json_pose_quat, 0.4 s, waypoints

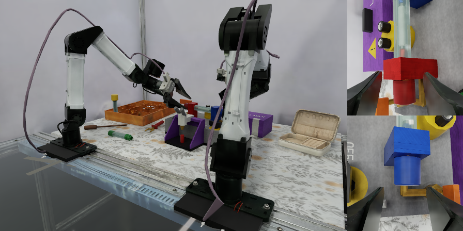R 381 -153 125, 27 82 -50, 95 -14 29, 50. L 379 33 145, 29 -89 -36, -61 12 -78, 49. Camera -482 -471 350, 81 53 -26, 55 -84 -1
{"right": {"position": [0.381, -0.153, 0.125], "rotation": [0.220, -0.606, -0.619, -0.448], "gripper": 0.050}, "left": {"position": [0.379, 0.033, 0.145], "rotation": [0.074, 0.355, -0.746, 0.559], "gripper": 0.049}}

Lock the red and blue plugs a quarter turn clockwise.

{"right": {"position": [0.376, -0.158, 0.129], "rotation": [0.073, -0.509, -0.664, -0.543]}, "left": {"position": [0.396, 0.058, 0.137], "rotation": [0.061, 0.417, -0.744, 0.518], "gripper": 0.051}}
